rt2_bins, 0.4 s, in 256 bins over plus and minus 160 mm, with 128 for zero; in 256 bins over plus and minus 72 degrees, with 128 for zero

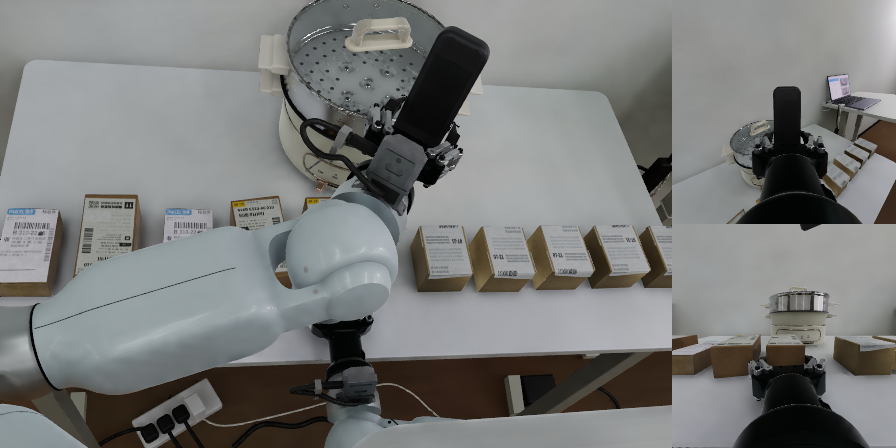R 484 10 28, 100 0 -9, 0 -100 1, 82. L 511 -54 362, 82 -50 -28, -54 -84 -6, 62. Camera 8 202 915, 52 -19 -83, -11 -98 16

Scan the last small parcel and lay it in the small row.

0 124 128 158 128 128 128 0 116 156 108 138 135 119 190
